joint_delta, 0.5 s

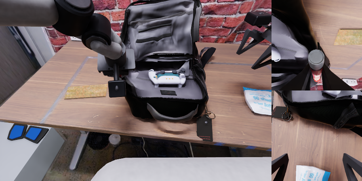R joints -60 90 -42 -111 28 10 -85, 439 -300 205, 0 41 -91, 100 -1 -1, 84. L joints -103 62 -91 -121 -31 -24 -56, 422 117 155, 40 3 -92, -8 100 -1, 16. Torso joints 585. Base. Camera 64 61 441, 70 0 -71, 0 -100 0

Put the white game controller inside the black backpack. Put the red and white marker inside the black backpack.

R500500500500500500500501 L529466527490512529466485 B500500500
